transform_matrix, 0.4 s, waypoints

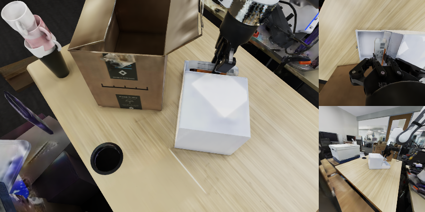R 460 1 135, 21 -2 -98, 74 65 14, 34. Camera 819 174 620, -30 -34 -89, -75 66 0
matrix: -0.637 0.742 0.209 0.460 0.756 0.655 -0.024 0.001 -0.155 0.143 -0.978 0.135; gripper: 0.034

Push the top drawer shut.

matrix: -0.635 0.745 0.207 0.465 0.758 0.652 -0.023 0.003 -0.152 0.143 -0.978 0.135
